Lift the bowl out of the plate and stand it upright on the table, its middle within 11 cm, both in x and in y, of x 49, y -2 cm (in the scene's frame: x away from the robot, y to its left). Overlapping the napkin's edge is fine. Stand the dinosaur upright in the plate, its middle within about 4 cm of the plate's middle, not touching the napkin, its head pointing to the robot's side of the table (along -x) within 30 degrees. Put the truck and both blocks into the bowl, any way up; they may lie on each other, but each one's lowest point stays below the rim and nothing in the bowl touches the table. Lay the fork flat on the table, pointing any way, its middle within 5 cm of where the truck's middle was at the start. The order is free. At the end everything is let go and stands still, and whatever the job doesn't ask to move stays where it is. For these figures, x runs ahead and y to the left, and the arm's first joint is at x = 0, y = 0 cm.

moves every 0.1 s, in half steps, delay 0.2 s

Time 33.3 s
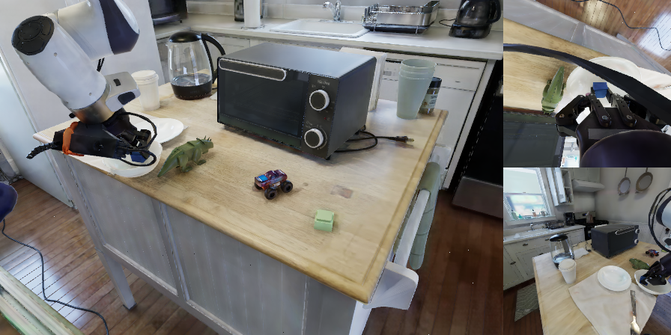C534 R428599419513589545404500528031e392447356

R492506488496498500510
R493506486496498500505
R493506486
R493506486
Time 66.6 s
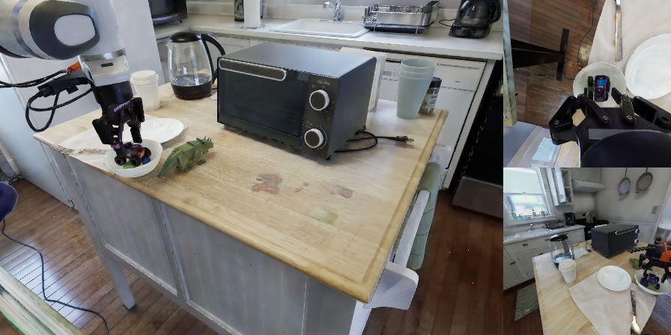C534 R426592412500600500527500596061e391441342

hold
hold
hold
R496480500
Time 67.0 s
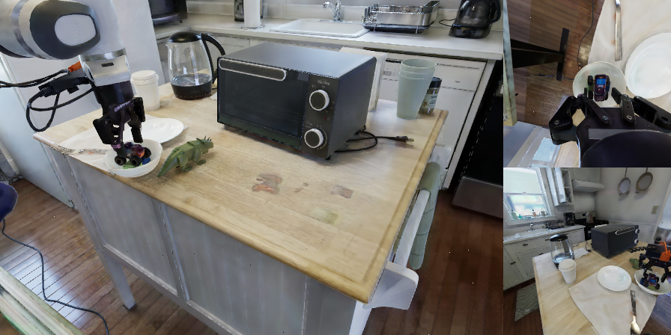C534 R426592412500600500527500596061e391441341

R492462503
R465442519500496500484
R437426532501494498484
R415434540503494499487
R406448542503492499500
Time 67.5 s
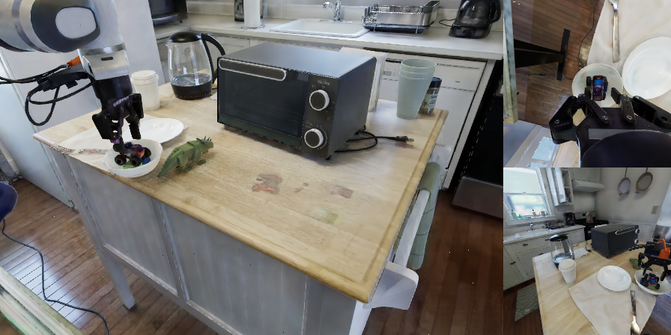C534 R424589414499600499525501597054e390440340

R413466537501492498500
R418482535499492497500
R419492537499492497500
R429496533499494497500
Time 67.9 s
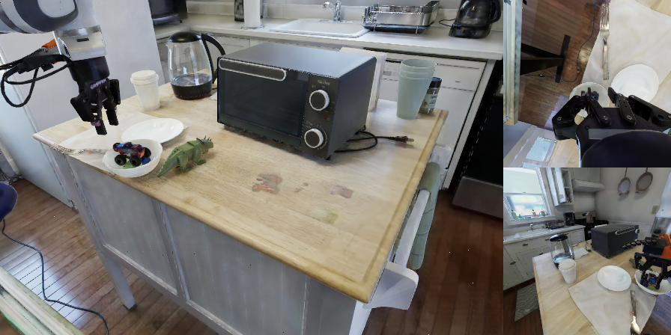C534 R410582421498600500520500598046e388439335

R430510536499494497500
R430524538496494498500
R443526533
R449544534498496499500
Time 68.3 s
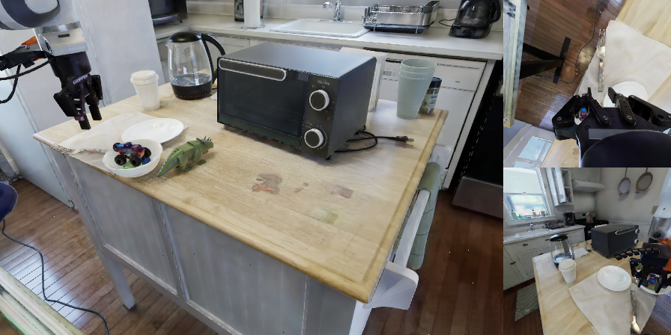C534 R399581426499600501513499599046e386439337

R454556534501496498500
R462570531501496498500
R470574528
R483560523
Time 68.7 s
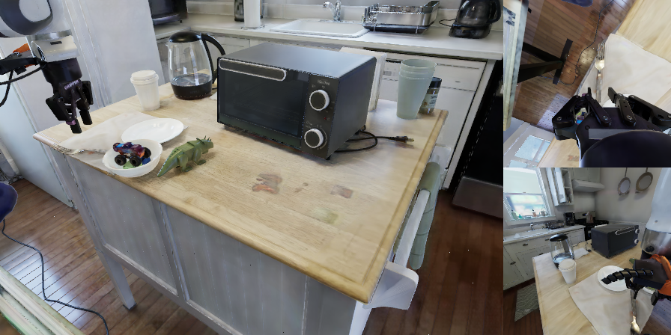C534 R391586430499600499509501600046e383441345

R492554518
R497546516
R498540514
R497536512
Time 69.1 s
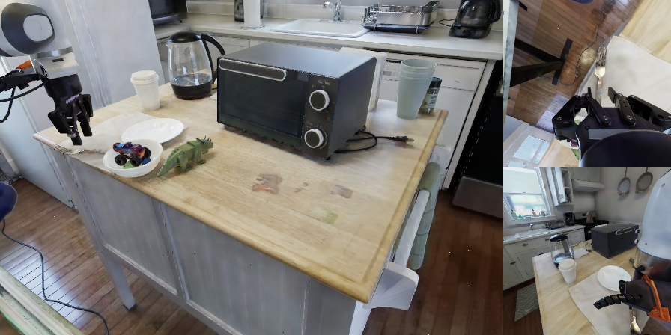C534 R388595431500600497508503600046e381444354

R497530512
R498528510
R499524511506498501500
R499522511506498501500
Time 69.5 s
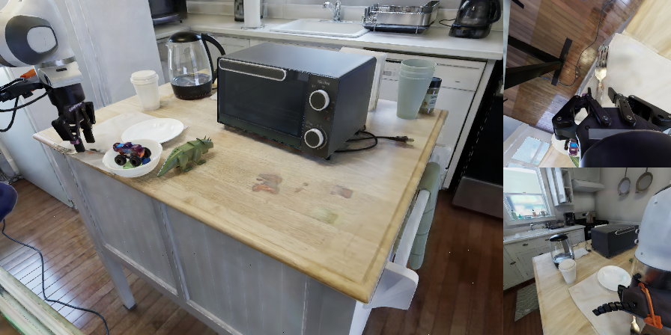C534 R388600431500600497508503600046e380447358

R500522509
R500520509
R500514509
R500508509
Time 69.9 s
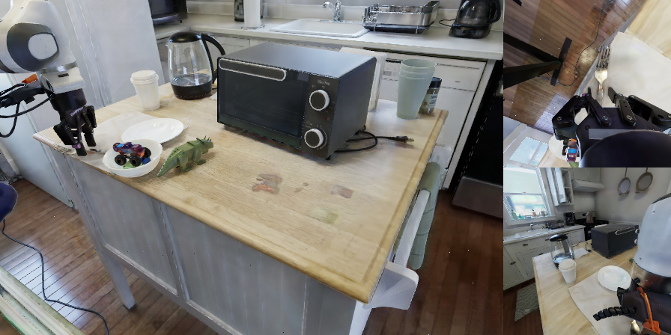C534 R387603432500600498507502600046e379448361

R500504509
R501502507
R501502507
R501502507
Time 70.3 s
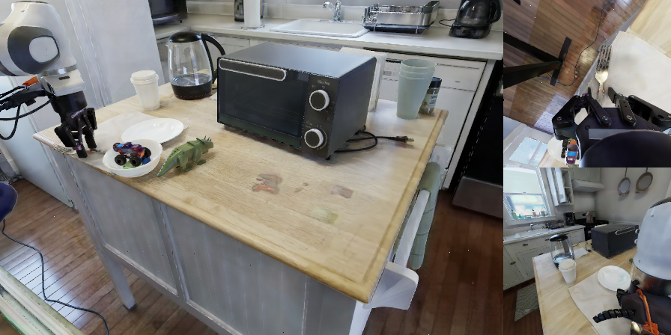C534 R387604432500600498507502600046e379449362

R501502507
R501502507
R502504505
hold
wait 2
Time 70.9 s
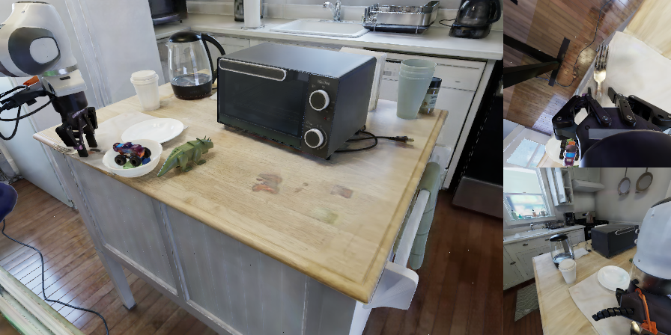C534 R387604433500600499507501600046e380449362

hold
hold
hold
hold
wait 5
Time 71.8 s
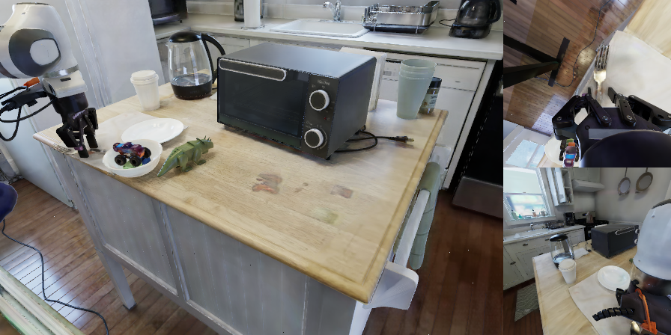C534 R387605433500600500507500600046e380449362

R499498497500500500460
R499498497500500500460
R499498497500500500460
R499500497498500499467
R499500497498500499477
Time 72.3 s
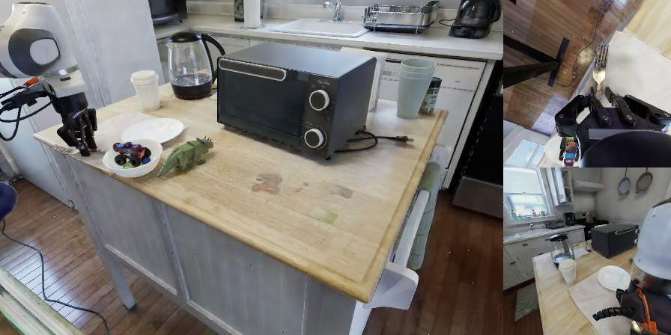C534 R387604433500600500507500600028e380449362

R499502497498500499488
R499502497498500499489
R499502497498500499489
R499502497498500499489
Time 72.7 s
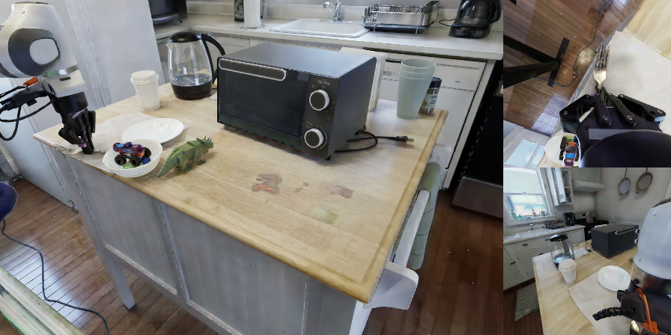C534 R387604433500600500507500600010e380448361

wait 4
R499486497
R499470497
R502436496
R504402495
R526370488
R547350480
R569380466
R583416455
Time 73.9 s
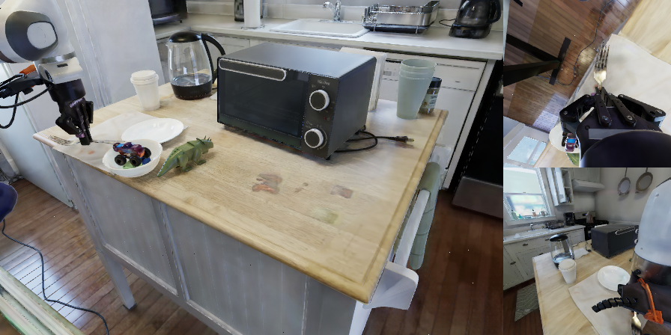C534 R389595433500600499506501600010e381445355

R591454447
R567476456
R568484459
R570484462500494500490
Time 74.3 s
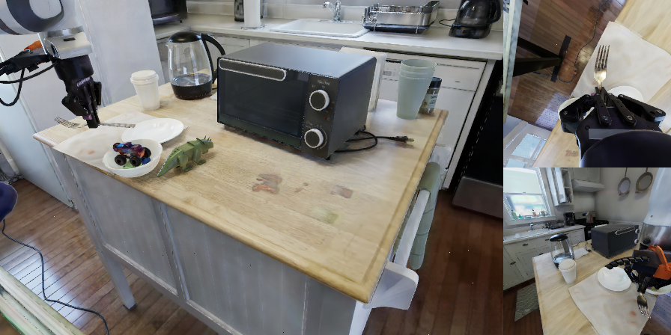C534 R400584429500600500509500600010e385441343

R585482460
R568482468
R572480467
R573480466
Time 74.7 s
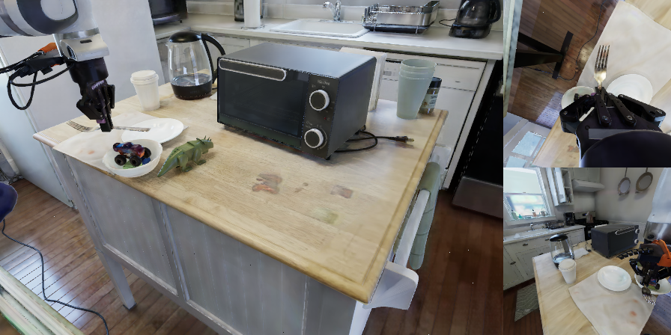C534 R411584424500600499508501600010e387440341

R584480462
R567482469
R570482468
R572482467
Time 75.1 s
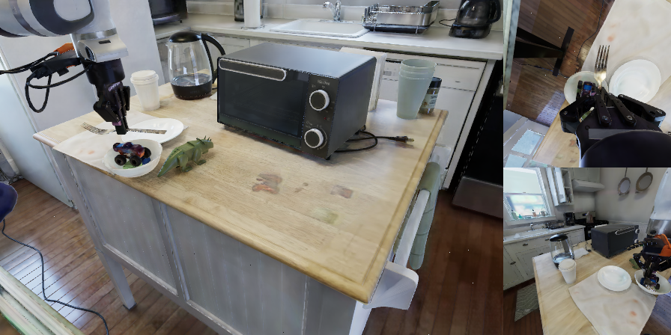C534 R422584420500600499508501600010e389440339

R586482463501494498490
R569482470
R573482472
R578482474
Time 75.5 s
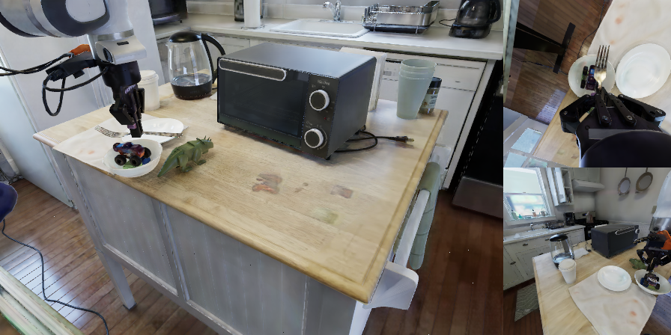C534 R432584415500600499507501600010e391440338

R590482471
R574484477
R577486476
R580490475499496502490
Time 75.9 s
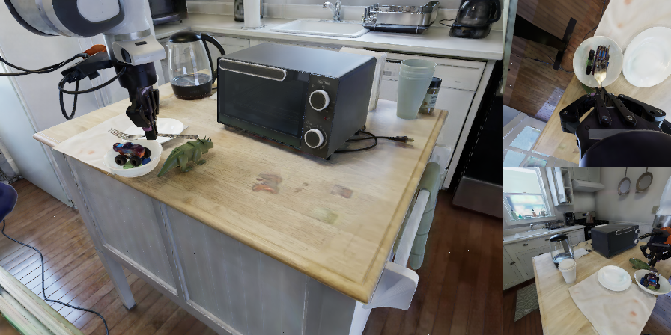C534 R442583410500600500506500600010e393440337

R590492471
R574494479
R576494478
R581494478
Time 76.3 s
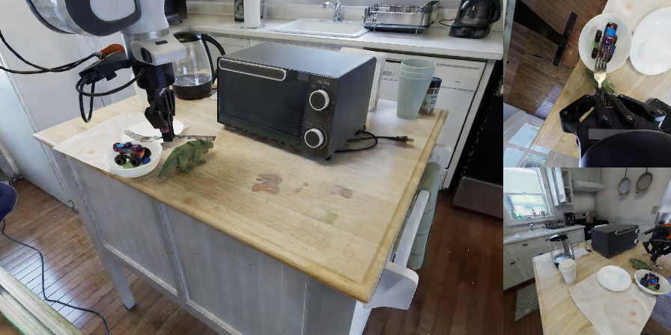C534 R453583406501600501505499600010e395441337

R591494474
R574494479
R576494478499498502490
R579494477
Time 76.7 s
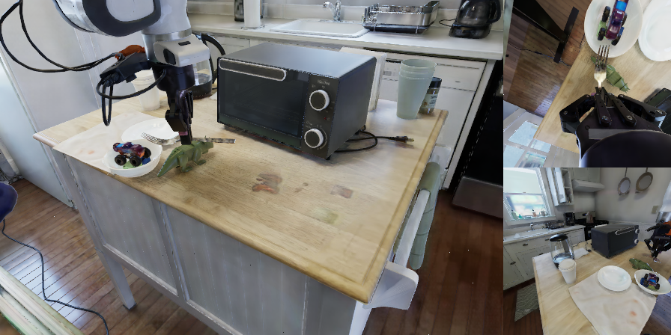C534 R464583401501600500504500600010e397442340

R591494474
R574494479
R578496479497498501490
R581496478
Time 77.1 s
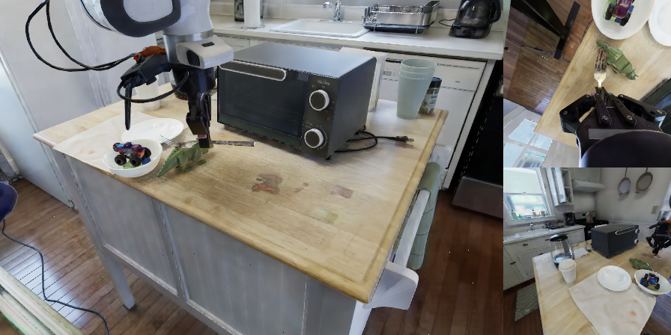C534 R474583397501600501504499600010e400443342

R591496474
R575494480
R579496477498498504490
R583498477
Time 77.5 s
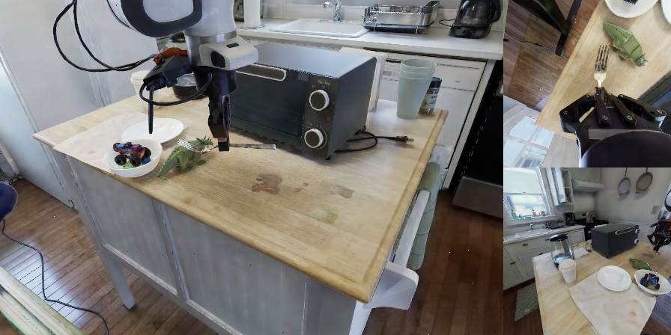C534 R483583394501600500503500600010e403445345

R594500473
R575500482
R567522485501496503490
R560544490
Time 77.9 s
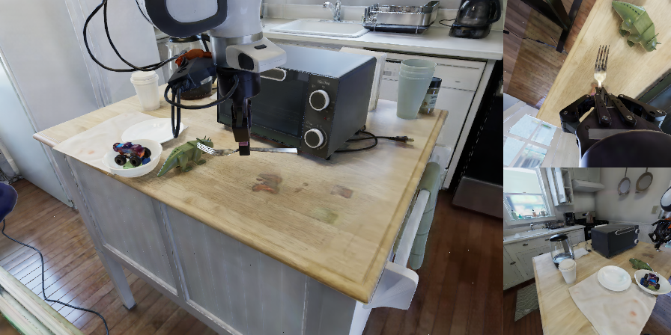C534 R495583388501600499503500600010e407448349

R552550493
R546562497
R539562502
R533558509
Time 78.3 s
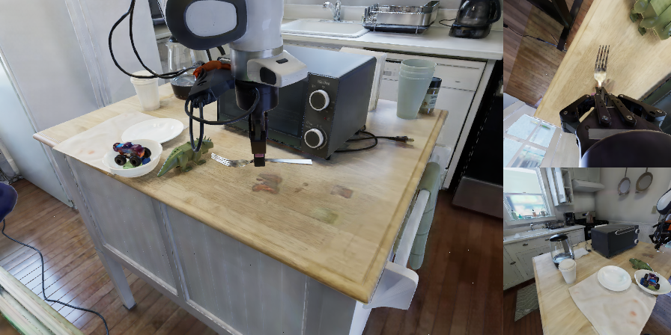C534 R501589385499600499502501600010e412452354

R529538509
R526530510
R524524509
R524520511
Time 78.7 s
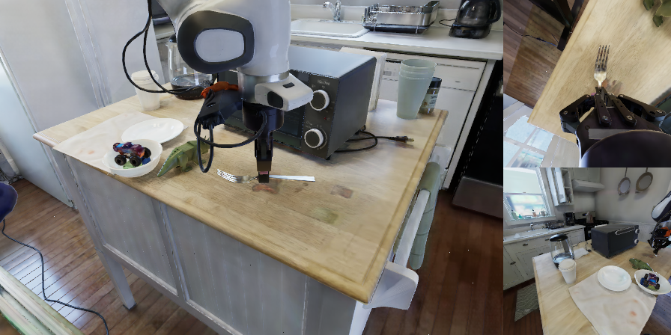C534 R503597385498600498501502600010e417457359

R523520508
R523516508
R523514508
R522514510
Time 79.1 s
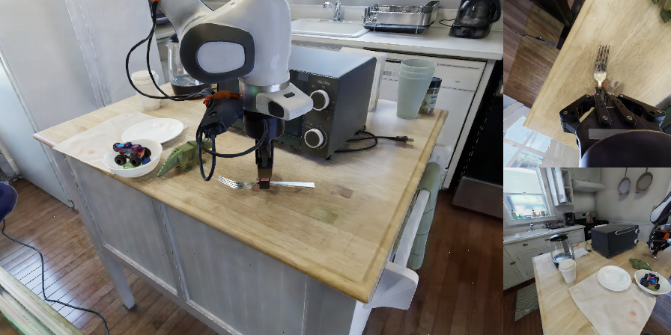C534 R503601385498600498501502600010e419459361

R522514510
R522512510
R523506508
R523500508
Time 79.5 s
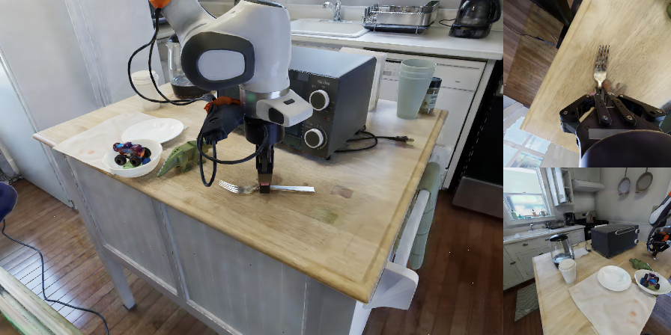C534 R503604385498600498501502600010e420461362

R521498507
R519498507
R517498506
R511498505
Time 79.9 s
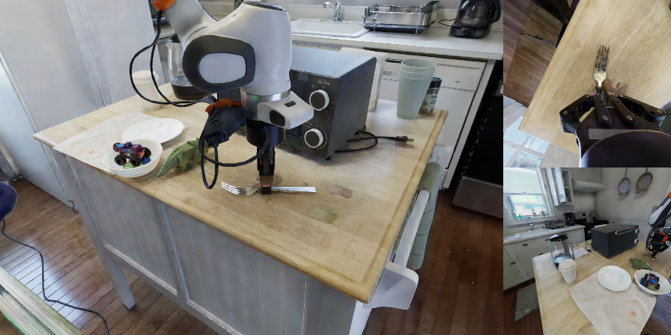C534 R504605385499600499501501600010e420461362

R506498505501500498519
R506498505501500498519
R505498504501500498519
R505498504501500498510
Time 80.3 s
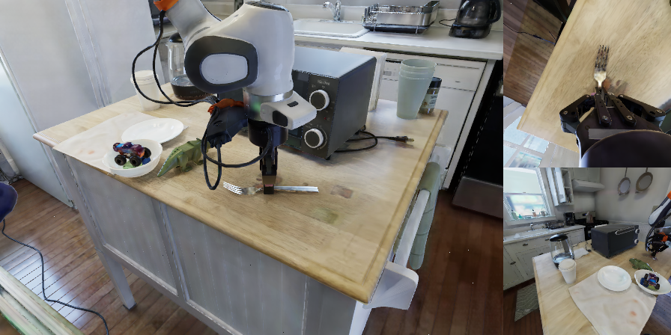C534 R505605385499600499501501600015e421462362

R505498503
R505498503
R505498503
R505498503
R505498503
R504500502
hold
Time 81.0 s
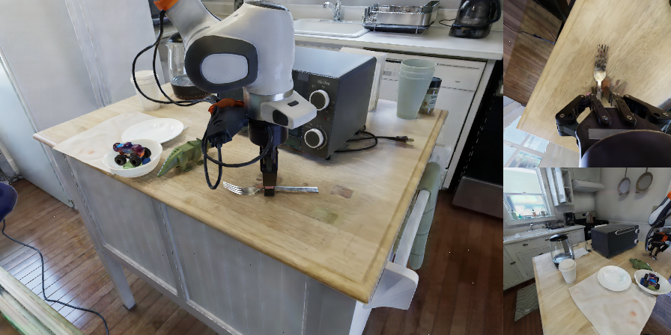C534 R506605386499600500501500600030e421462362

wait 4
R499480502
R497458503
R482426511500492500500
R464396516499484502500
R432388528498468504500
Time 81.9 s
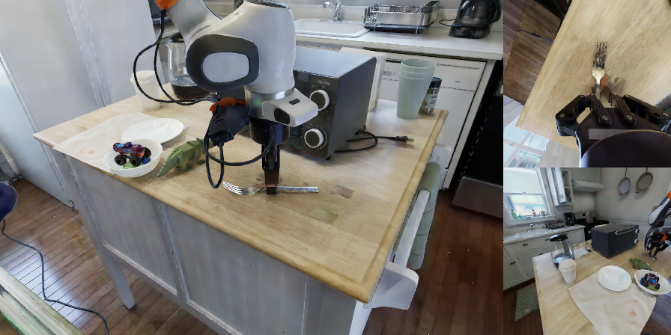C534 R507603386501600500501500600030e420461362

R405394533497458505500
R386418533497454505500
R380440530497454507500
R395460517497462507500
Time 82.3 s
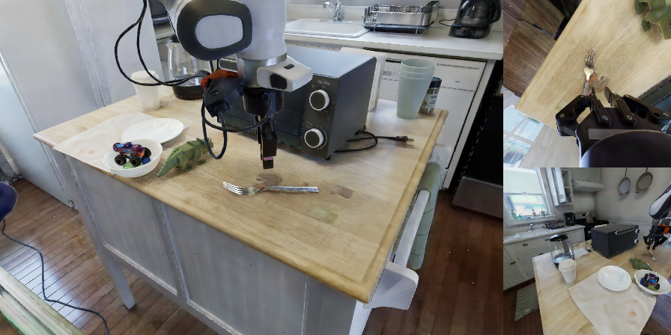C534 R503590394503600501486499599030e414455358

R398474515495462506540
R399480517496460505540
R409484515496464505540
R406486523497462503538
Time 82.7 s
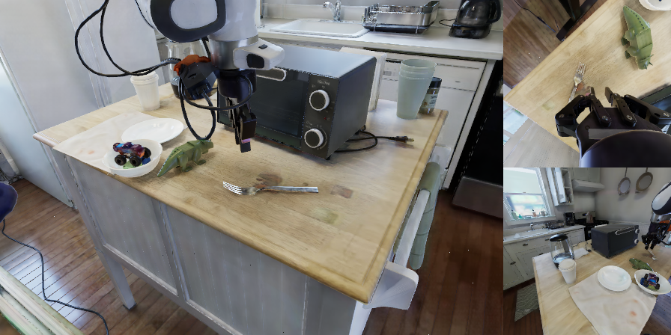C534 R491586400502600501466499594037e407449353

R407488525497460503528
R416488520497464501518
R415492522497462501508
R413494526498460499500
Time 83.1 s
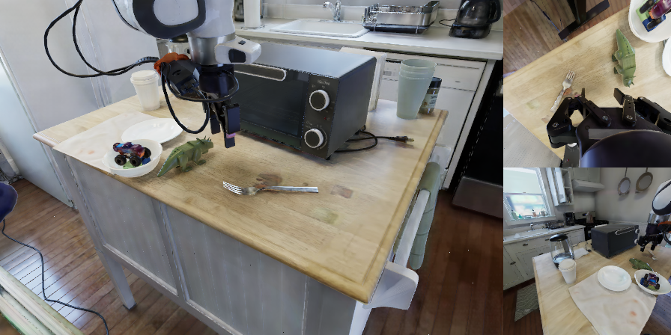C534 R479585406500600500449500586075e404447352

R425494518498466499500
R424500522499468497500
R422506521499470497500
R431524516499476497500
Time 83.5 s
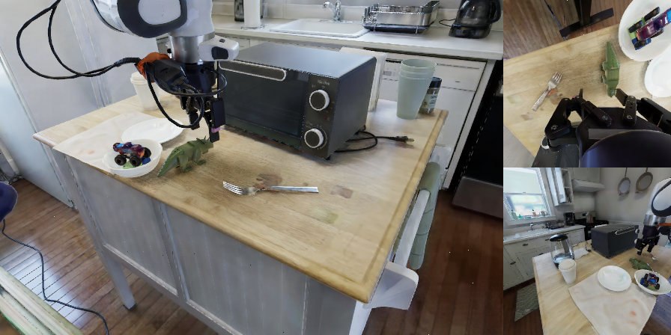C534 R469586413499600500435499576079e401446352

R443536509498484499500
R463532498498492499500
R480538491
R489540490
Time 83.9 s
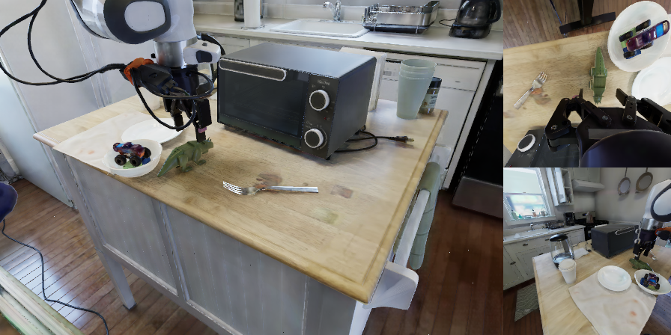C534 R460589417500600501427499569079e399447353

R491540491
R493538492
R493534492
R494528493
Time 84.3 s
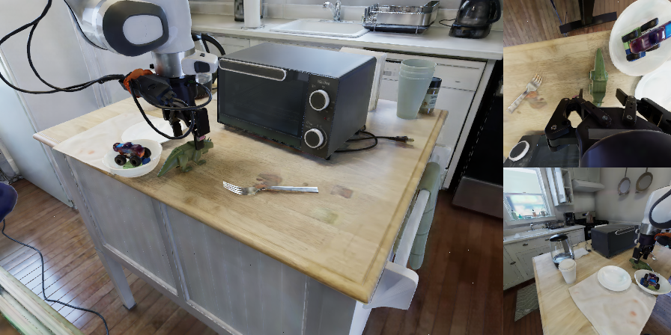C534 R459594417500600500427500568079e400448356

R496522494
R496520494
R498520495
R498518495
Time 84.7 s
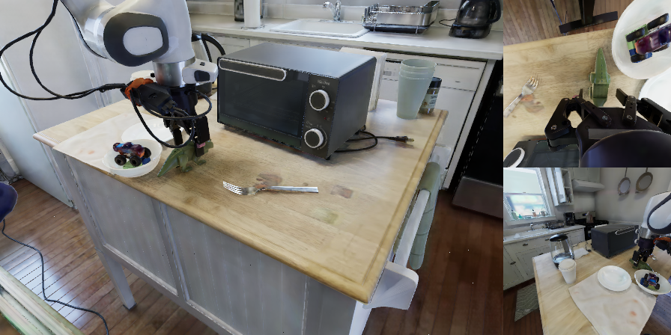C534 R459598417500600500427500568079e401450359

R498514495
R497508497
R497504497
hold
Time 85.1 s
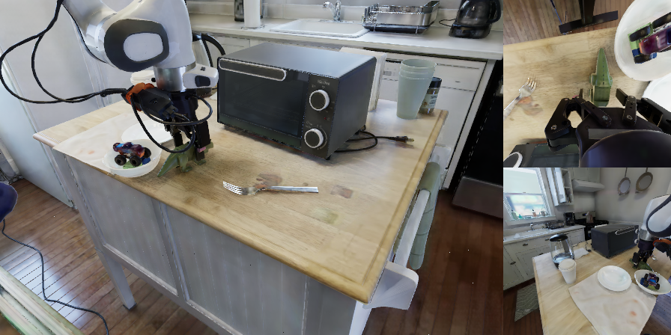C534 R459601416500600500427500568079e402451360

hold
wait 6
R498500499500500500460
R498500499500500500460
R498500499500500500460
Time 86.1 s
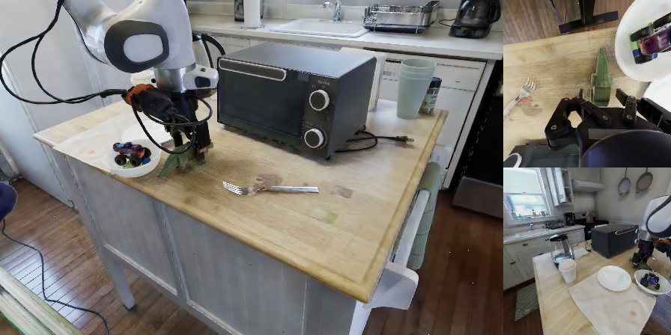C534 R458601416500600500427500568078e402451361

R498500499500500500460
R498500499500500500460
R499500497500500500460
R499500497500500500460
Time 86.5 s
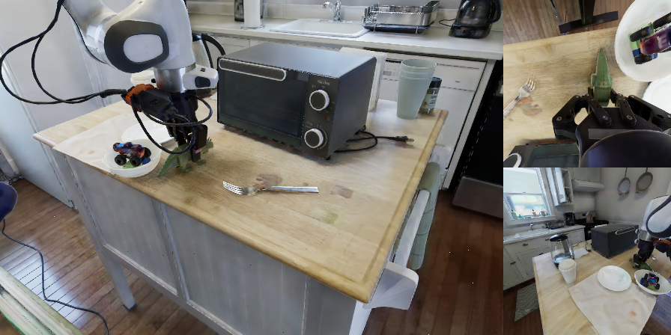C534 R458601416500600500427500568044e402451361

R499500497500500500460
R499500497500500500460
hold
hold
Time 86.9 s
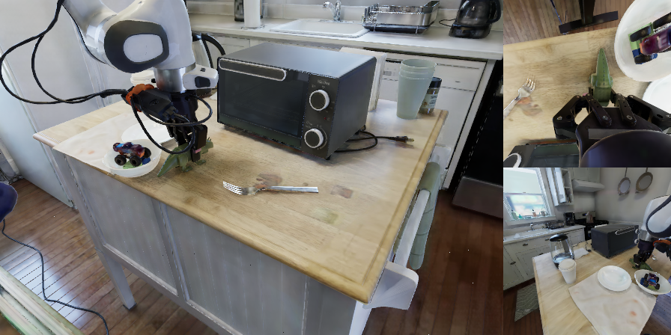C534 R458601416500600500427500568043e402451360

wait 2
R499484497
R499468497
R499432497
R499398497
R473396516497492501490
R446406535497484501490
R446436530497486501490
R453462520496476500490
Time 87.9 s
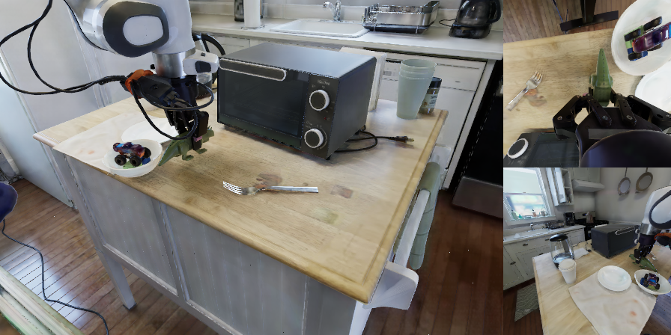C534 R459592418501600501424500566043e400448356

R465480508493466501490
R473486505493456501490
R477486507493450501490
R480484510494446499490
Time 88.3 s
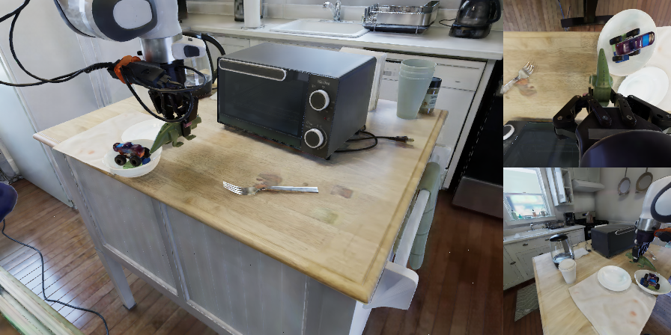C534 R453588423500600502416499555043e397446352

R482484511494444499490
R482484511496444500490
R485482513496444500490
R487482514496444500490
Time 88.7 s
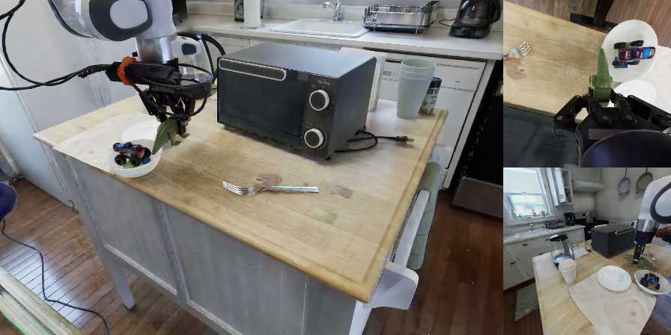C534 R449588425500600502405500531043e396446353

R489482515496444500490
R489482515495444497490
R489482515495444497490
R489484515495444497490
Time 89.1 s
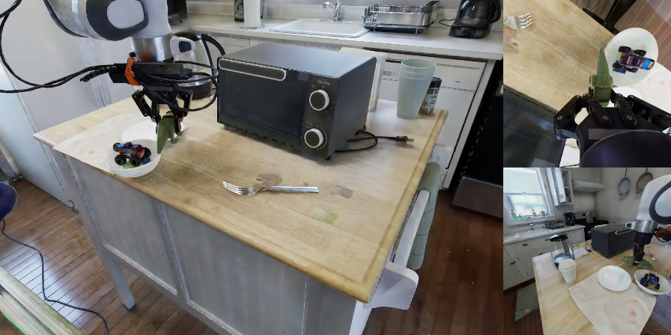C534 R446588427500600502400500503043e396446353

R490484517494444499490
R492484516494444499490
R492484516494444499490
R492486516495444497490
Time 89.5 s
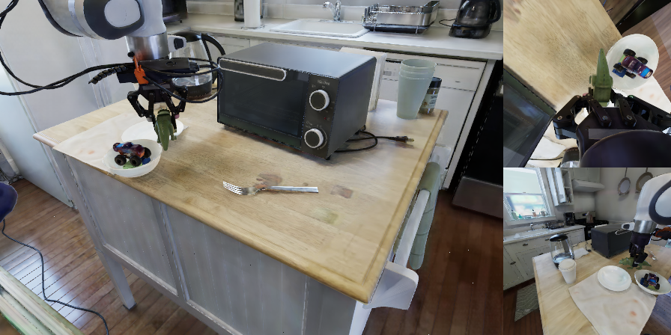C534 R443588430500600502403500476043e396446353

R492488516495444497490
R492488516495444497490
R493488519495444497490
R493490519495444497490
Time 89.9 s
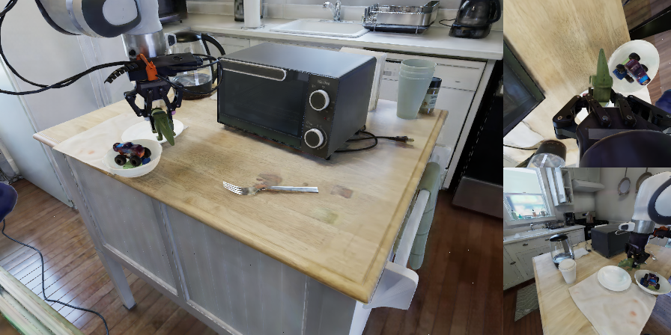C534 R440587432499600503414501450043e395446353

R493490519493444497490
R493492519493444497490
R493492519492444498490
R493492519492444498490
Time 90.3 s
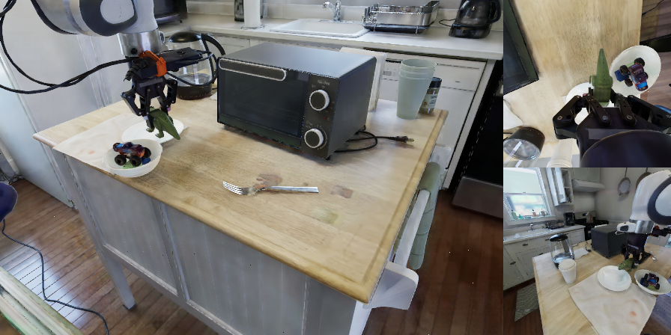C534 R437587435500600503431502428043e395446354

R495492520495444497490
R495492520495444497490
R495494520495444497490
R495494520493444497490
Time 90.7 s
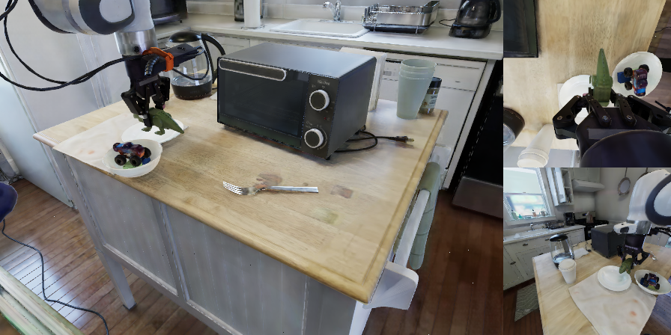C534 R434587437499600503454502411043e395446355

R495494520493444497490
R494492522493446497490
R494492522495446497490
R494492522495444497490
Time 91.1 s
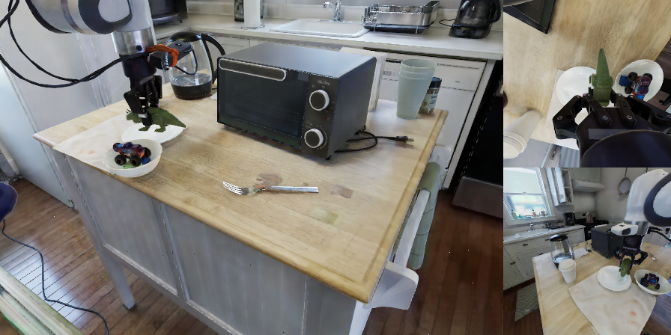C534 R432587440499600503481503402043e395447355

R495492520495444497490
R495492520493444497490
R493494519493444497490
R493494519493444497490
